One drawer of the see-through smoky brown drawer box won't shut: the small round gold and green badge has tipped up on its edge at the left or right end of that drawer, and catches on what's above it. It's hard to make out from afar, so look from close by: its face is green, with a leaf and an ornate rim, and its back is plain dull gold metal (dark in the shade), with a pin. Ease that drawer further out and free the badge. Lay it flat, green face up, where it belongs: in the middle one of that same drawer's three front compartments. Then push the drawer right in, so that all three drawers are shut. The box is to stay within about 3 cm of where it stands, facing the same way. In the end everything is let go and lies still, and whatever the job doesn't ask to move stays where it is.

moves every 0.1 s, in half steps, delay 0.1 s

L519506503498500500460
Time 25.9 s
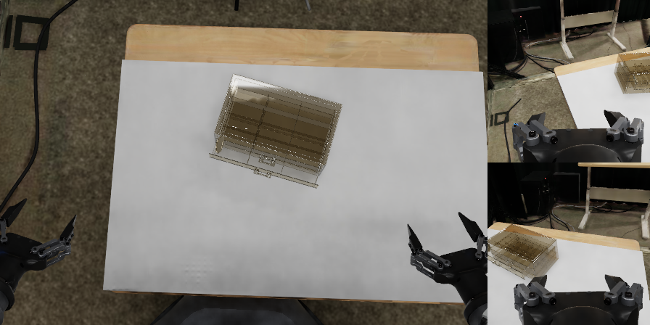C577 R582756283480558579597502523090e574714137 L420757289524560576595501469090e412707142

L538512506496500501460
L563516511494500501470
L573518512494500501489e470510524
L582516514496502499500e462512529
L556514505496504499500
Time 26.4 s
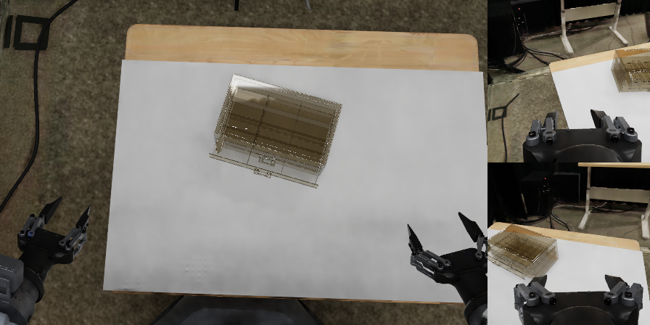C577 R582756283480558579597502523090e574714137 L431761291521564574596501471051e409710145

L556512507496504501500
L561518510494500503500
L580516515494502499500e394496579
L560514506496504499500e404486569
L558516504494504503500
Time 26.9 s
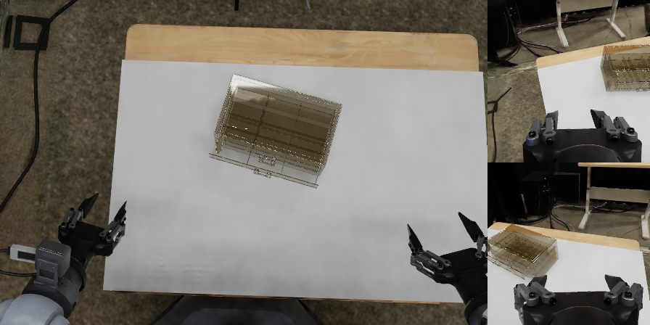C577 R582756283480558579597502523090e574714137 L445765294521567571596501471051e396713157

L566520507492500501500
L581518510494504501500
L558514506
L556516507496504501500e473524590
L562522507492502501500e479536611
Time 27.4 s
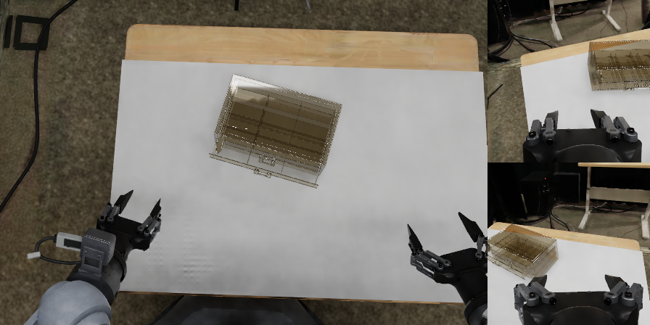C577 R582756283480558579597502523090e574714137 L459769295520571568596501471051e384717178

L573522512492502503500
L554514509
L556514509496502501500e515536575
L563520509494502501500e523540587
L576520515494502501500
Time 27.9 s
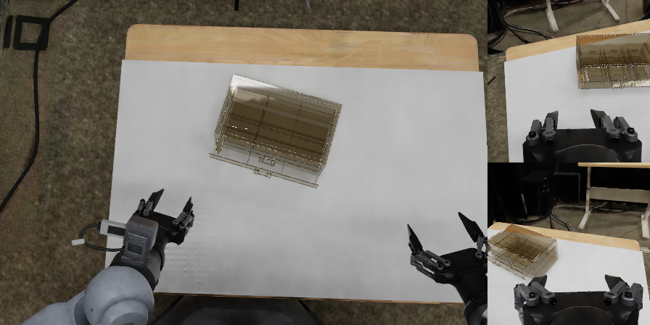C577 R582756283480558579597502523090e574714137 L473774297518575563596501471051e385727200

L552516509
L552516509496502501500e534530557
L561522510494500503500e545532569
L573520514494500501500
L552516509
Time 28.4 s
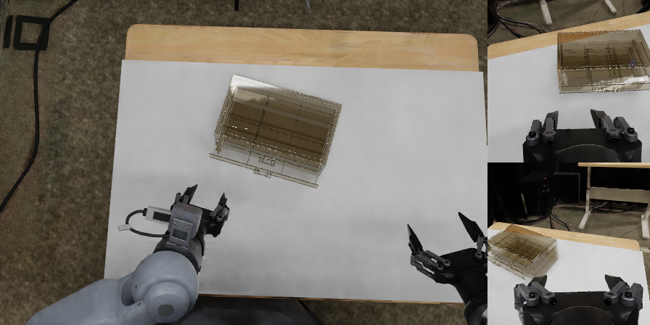C577 R582756283480558579597502523090e574714137 L488779300517578559596501471051e395737216

L546516508496500501500e536516553
L548518508494500503500e535512563
L553514511
L542512509496500501500
L531512505e520500547
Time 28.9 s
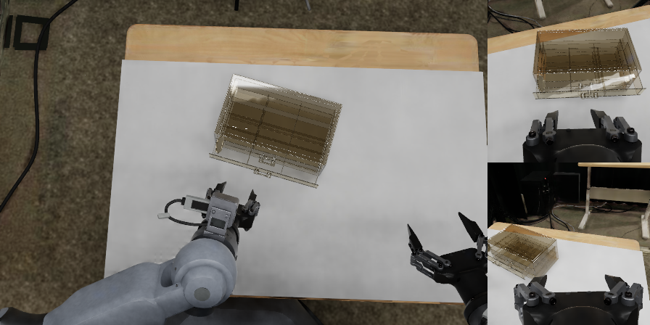C577 R582756283480558579597502523090e574714137 L500783301517581556596500471051e406742227

L519506505e501488555
L514504508498502502500
L515506504
L515504504e505488542
L513506502e497480551
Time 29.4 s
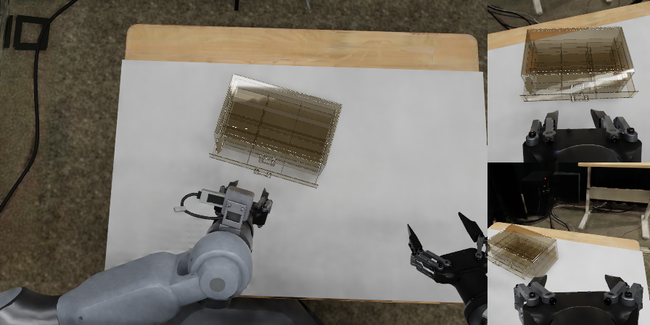C577 R582756283480558579597502523090e574714137 L506785302517582554596499471051e409742235

L507504507
L509504503498500502500
L513504502e505484542
L511502504e499476551
L501500506
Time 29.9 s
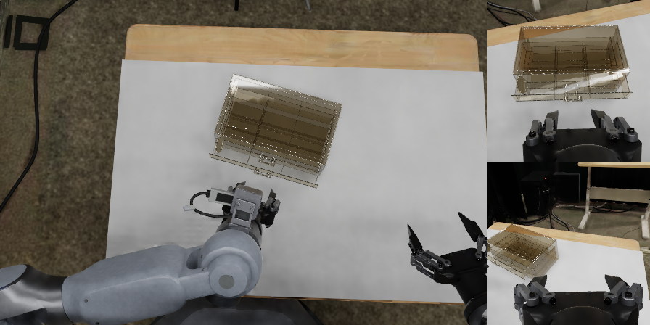C577 R582756283480558579597502523090e574714137 L509786302517583553596499471051e410739244

hold
hold
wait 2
L499508504496500503500
L501516508494500503500
L505526519492498503500e508484537
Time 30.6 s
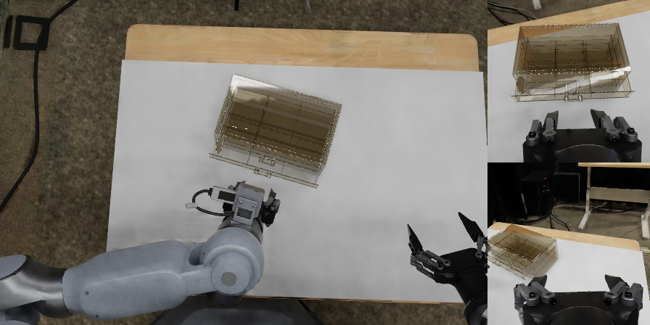C577 R582756283480558579597502523090e574714137 L509787303515584552596500471051e410737248

L506538523488498502500e511478549
L505532528490498504500
L504526524492498503500
L508514521e507478539
L504506524e502470544
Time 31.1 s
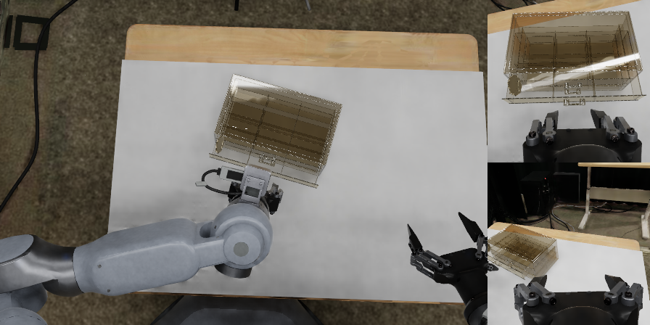C577 R582756283480558579597502523090e574714137 L510794307513588545596500472051e413734255

L501502520
L502504512
L503502506500500500492e501486518
L504500501500500500492e499486516
L500498502500502500484
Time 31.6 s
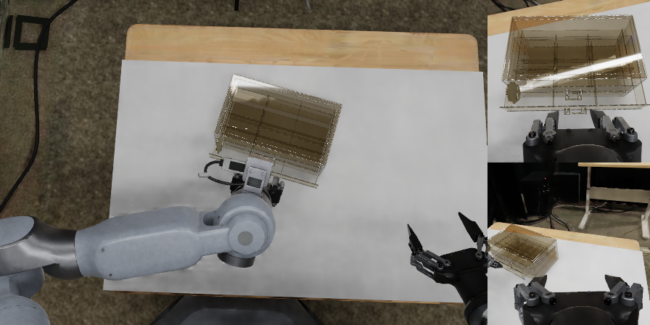C577 R582756283480558579597502523090e574714137 L511795310513588545596500473047e413730262

L498500500500500500484
L498500500500500500484
L500500500500500500484
L500500500500500500492
L500500500500500500492
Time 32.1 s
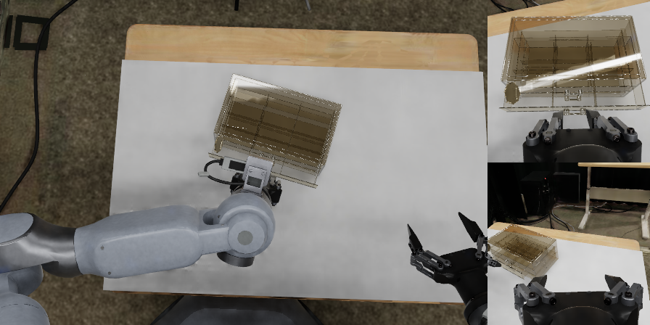C577 R582756283480558579597502523090e574714137 L511795311513588545596500472036e413729263

L500500498500500500492
hold
L499500494
L496500490e495482515
L496500487e491480518
L496500487
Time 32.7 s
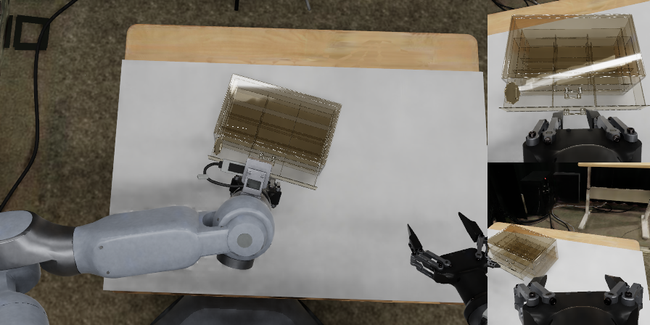C577 R582756283480558579597502523090e574714137 L511795309513588545596500473036e412728263

L495500485
L495500483
L495500481
L495500481e493488507
L495500483e494486511
